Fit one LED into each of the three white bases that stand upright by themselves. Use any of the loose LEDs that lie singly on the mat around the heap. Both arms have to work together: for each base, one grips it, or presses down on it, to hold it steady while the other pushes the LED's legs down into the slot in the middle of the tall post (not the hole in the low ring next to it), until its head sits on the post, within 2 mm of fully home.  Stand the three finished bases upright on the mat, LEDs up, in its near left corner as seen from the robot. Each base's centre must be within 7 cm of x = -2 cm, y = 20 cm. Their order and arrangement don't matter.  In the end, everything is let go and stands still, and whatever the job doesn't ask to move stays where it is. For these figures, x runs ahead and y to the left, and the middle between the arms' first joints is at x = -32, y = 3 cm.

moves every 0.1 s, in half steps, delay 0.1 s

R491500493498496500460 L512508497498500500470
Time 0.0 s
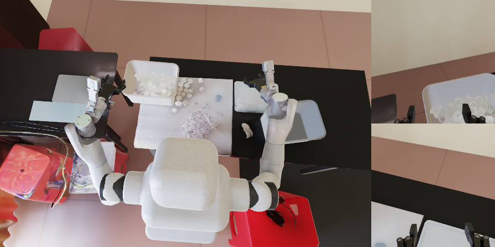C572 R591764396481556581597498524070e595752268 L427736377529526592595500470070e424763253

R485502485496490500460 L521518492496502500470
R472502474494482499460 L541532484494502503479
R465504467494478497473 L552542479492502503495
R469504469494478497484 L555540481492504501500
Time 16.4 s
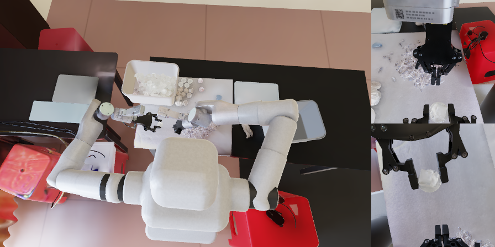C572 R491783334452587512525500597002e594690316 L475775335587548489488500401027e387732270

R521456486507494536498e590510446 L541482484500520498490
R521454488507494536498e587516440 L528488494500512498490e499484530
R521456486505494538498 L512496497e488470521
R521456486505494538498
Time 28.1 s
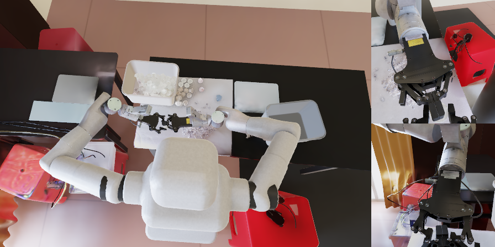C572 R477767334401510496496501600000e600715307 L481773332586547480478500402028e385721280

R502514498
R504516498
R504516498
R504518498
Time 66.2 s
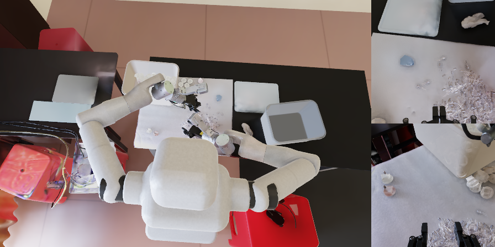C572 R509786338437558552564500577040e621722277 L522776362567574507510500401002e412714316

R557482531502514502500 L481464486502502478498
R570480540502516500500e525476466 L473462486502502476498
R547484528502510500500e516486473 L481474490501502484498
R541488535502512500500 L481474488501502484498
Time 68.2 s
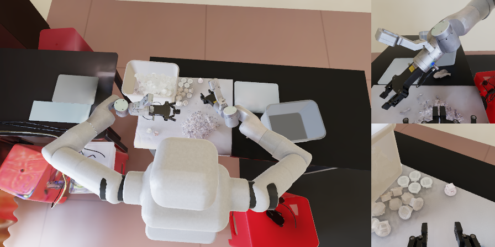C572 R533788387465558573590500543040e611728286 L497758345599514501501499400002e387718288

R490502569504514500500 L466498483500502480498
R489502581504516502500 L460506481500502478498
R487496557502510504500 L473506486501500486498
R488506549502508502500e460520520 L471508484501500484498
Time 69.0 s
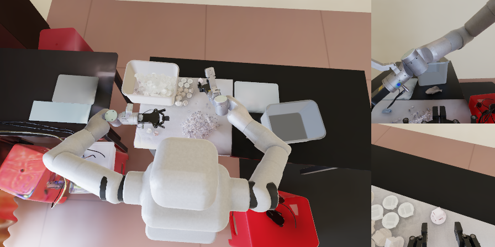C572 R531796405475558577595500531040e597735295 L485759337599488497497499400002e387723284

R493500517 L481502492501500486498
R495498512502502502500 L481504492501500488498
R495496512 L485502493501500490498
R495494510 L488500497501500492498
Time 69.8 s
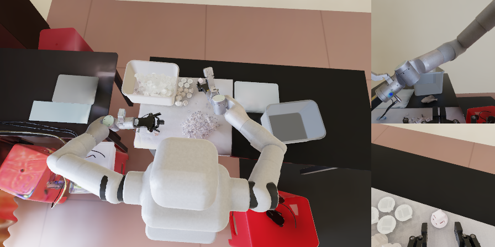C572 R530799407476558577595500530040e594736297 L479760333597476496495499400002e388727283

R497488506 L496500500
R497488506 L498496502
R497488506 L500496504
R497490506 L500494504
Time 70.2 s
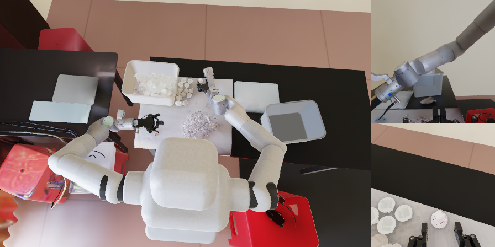C572 R530798407475558578595500530040e594736297 L479761333597474496495499400002e389728282

R498492504 L500494504
R500496502 L500494504
L500496502
hold
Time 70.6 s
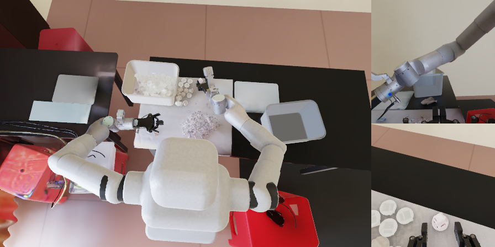C572 R530797407475557578595500530040e593736297 L479761333596474496495500400002e389728282

hold
R500504504
R499510506
R497514508
R495512506
R497512506
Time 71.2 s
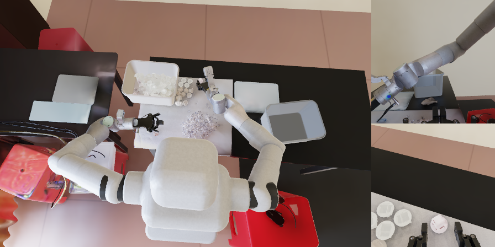C572 R530799409475557578595500530040e592736298 L479761333596474496495500400002e389728283

R495512506
R495514506
R494512505
R497512506
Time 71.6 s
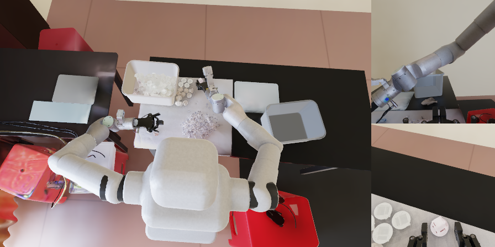C572 R529801410475557578595500530040e590736299 L479761333596474496495500400002e389728283

R497514506
R495514508
R495514506
R496512504
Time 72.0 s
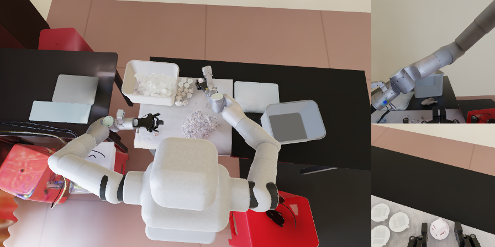C572 R529803412475557578595500530040e588737299 L479761333596474496495500400002e389728283

R498512500
R498508500
R498506498
R498504498
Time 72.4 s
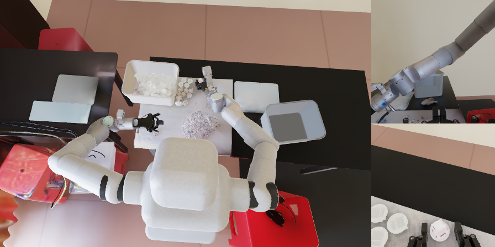C572 R529804412475557578595500530040e587737300 L479761333596474496495500400002e389728283

R498504498
R498504498
R498504498
R498504498
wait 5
R500502498500502500472
R500502498500502500472
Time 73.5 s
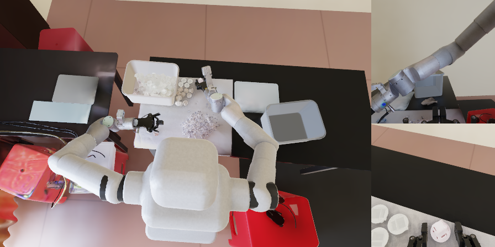C572 R529804413476557579596500530031e586737300 L479760333596474496495500400002e389728283

R500502498500500500481
R500502498498500500485
R500502498500500500485
R502502498500500500485
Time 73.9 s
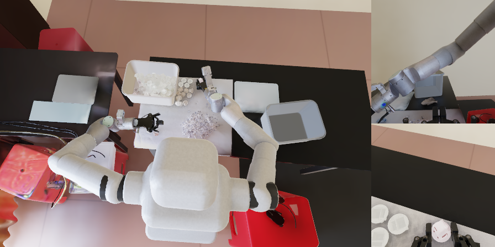C572 R528805412476557578595500530028e587737300 L479760333596474496495500400002e389727283

R502486496
R503470494 L500498500
R496448482502492500490
R489436471504486502490
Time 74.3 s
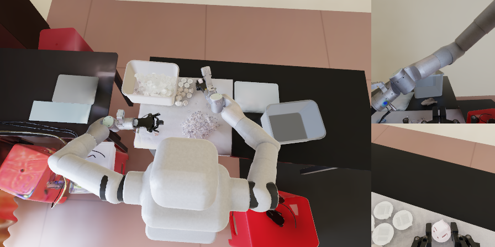C572 R527801409474558577595500532028e590736299 L479760333596474495495500400002e389727283

R492438473504486502490
R485454463504482502490
R474460454506476501490
R469468448506474501490
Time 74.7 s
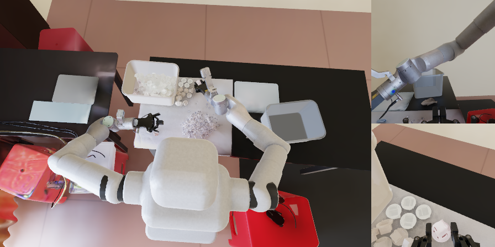C572 R522792400462556573589501546028e598733296 L479760333596474496495500400002e389727282

R469474446504476502490
R467474445504476502490e526496478
R467474445504474502490e524496480
R467476445502476502490
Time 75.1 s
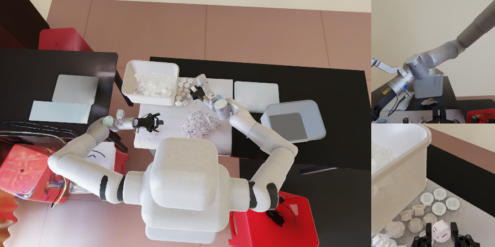C572 R514788388448555566579501562028e604731292 L479760333596474496495500400002e389727282

R469476446504476502490
R465476447504474502490
R467476449504474502490
R465474447504476502490
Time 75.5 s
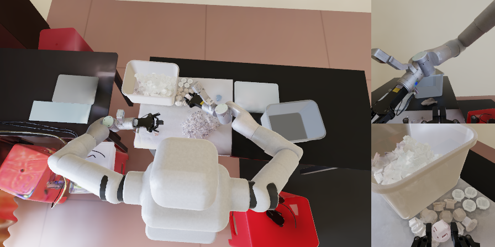C572 R507786376436554555566501575028e608729290 L479760333596474496495500400002e389727282

R465474447504476504490
R463474447504474504490
R465476447504474502490
R463474449504476502490e504500496
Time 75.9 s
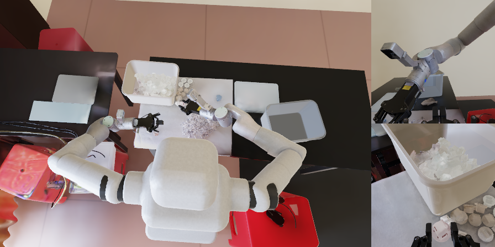C572 R499783363426552543551501586028e610728289 L479760333596474496495500400002e389727282

R463474449504476504490e502502496
R461476445505474506490
R463478445504474504490
R463476447502476502490
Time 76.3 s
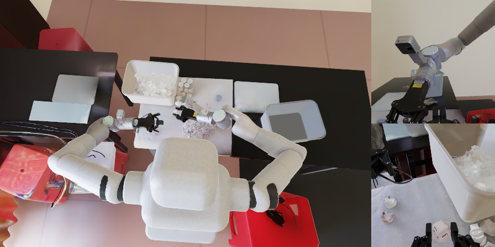C572 R491779351418550529534501594028e610727290 L479760333596474496495500400002e389727282

R461474447502474504490
R462476451504476504490
R475482472504486504490
R478482476502488504490
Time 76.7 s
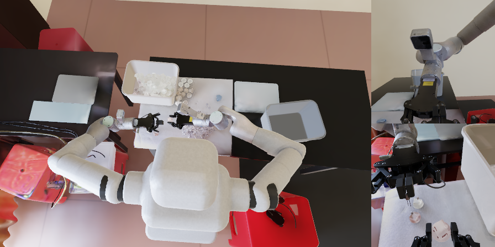C572 R485777341414549517520501598028e609727291 L479760333596474496495500400002e389727282

R480484476502486502490
R478484476504488502490
R483484483504490502490e494508501
R487486485502492502490
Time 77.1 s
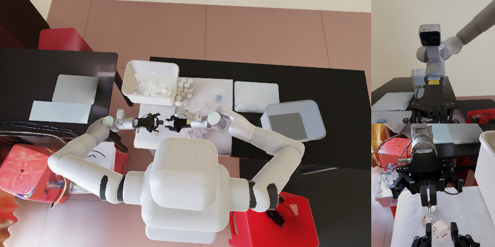C572 R482775336413549509511500599028e608727292 L479760333596474496495500400002e389727282

R487488491502494504490
R492492495
R494492497
R494492495500496502490
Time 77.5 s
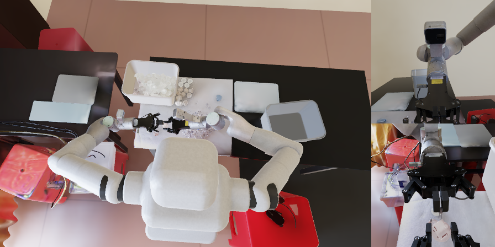C572 R480774334412548507508500600028e607728292 L479760333596474496495500400002e389727282

R491490493500494502490
R490490495
R494492501
R496492502
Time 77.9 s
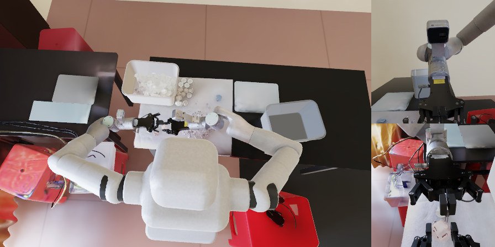C572 R479774332412547504506501600028e607728293 L479760333596474496495500400002e389727282

R498492504
R498494504
R498494504
R498494504
R498494504
R498496502
R498496502
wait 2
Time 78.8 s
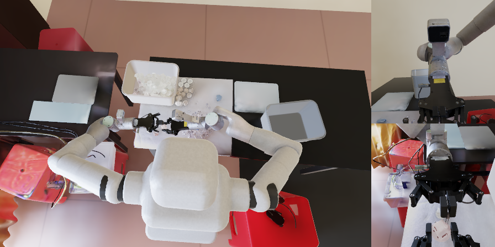C572 R479773332412547505506500600028e607728293 L479760333596474496495500400002e389728283

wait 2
L500506500
L498510500
L498512500
L500512498
L500510498
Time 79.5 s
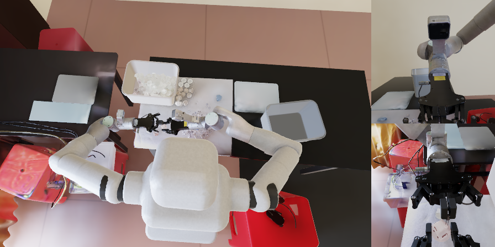C572 R479773332412547505506500600028e607728293 L478762334596474496496500400002e389728283

L500508498
L500506498
L500504498
L498504498e501490512
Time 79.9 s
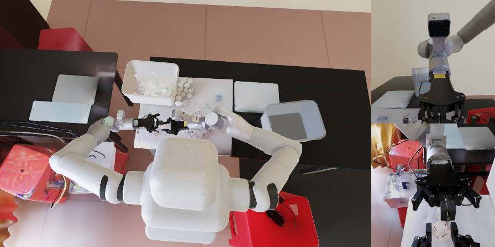C572 R479773332412547505506500600028e607728293 L478763334596474496496500400002e389728283

L498504498e501490512
L498506498
L498506500
L498504500
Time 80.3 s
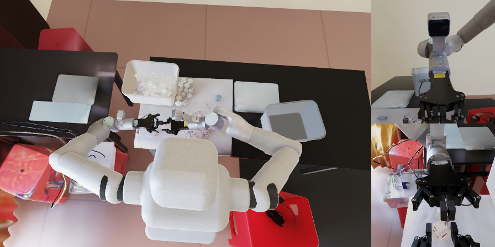C572 R479773332412547505506500600028e607728293 L478763333597474496496500400002e389727285

L498504500
L498504500
L498504500
L498504500
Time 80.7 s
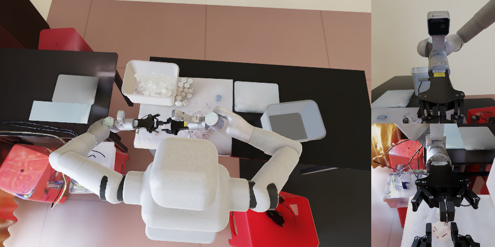C572 R479773332412547505506500600028e607728293 L478763333597474496496500400002e390727285

L498506502
L498506500
L500500500
L500500500
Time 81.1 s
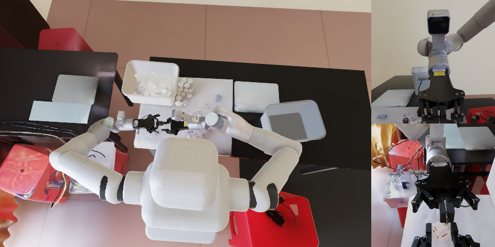C572 R479773332412547505506500600028e607728293 L478764333597474496496500400002e390727286

hold
hold
L498490500
L496480500
L496472500
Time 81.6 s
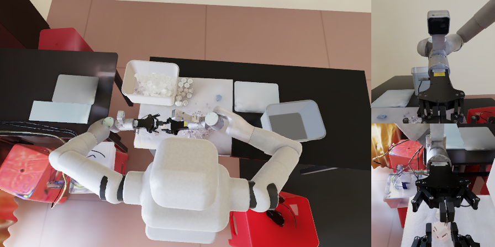C572 R479773332412547505506500600028e607728293 L478763333597474496496500400002e389726285

L496470500
L500484502
L506500499
L508506499
